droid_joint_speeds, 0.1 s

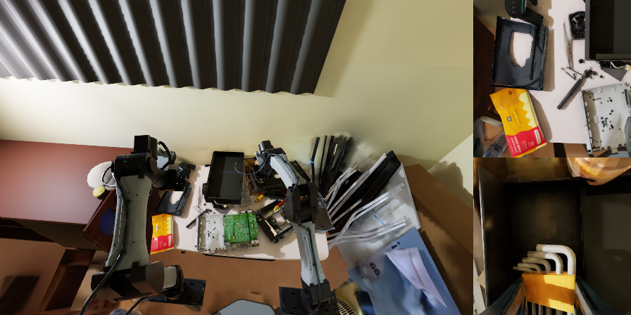R joints 18 142 131 -63 -8 3, 514 -59 55, 22 21 -95, 28 -95 -14, 34. L joints 13 78 97 -84 7 11, 275 289 291, 44 -2 -90, 1 -100 3, 98. Camera -103 31 853, 68 3 -73, 7 -100 2

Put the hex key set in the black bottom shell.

[0.00, 0.19, 0.00, 0.01, 0.01, 0.01, 0.80, 0.00, 0.00, 0.00, 0.00, 0.00, 0.00, 0.00]
